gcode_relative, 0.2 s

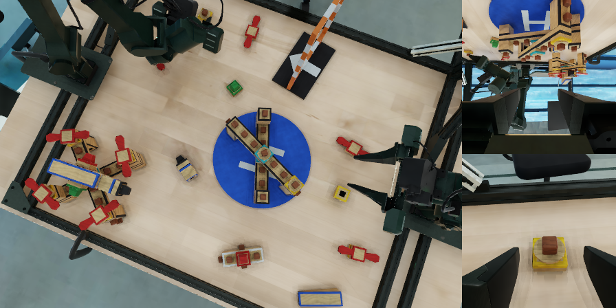R -251 -233 36, -86 6 -50, 7 100 0, 49. L 23 225 199, 9 -87 -48, 99 10 0, 49. Camera 158 31 766, -14 -7 -99, -38 93 -1

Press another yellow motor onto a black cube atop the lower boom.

T1 G91 G1 X-13.0 Y0.5 Z-12.5 A0.3 B-0.1 C0.4 S41.1
T2 G91 G1 X0.0 Y0.0 Z0.0 A0.0 B0.0 C0.0 S49.8
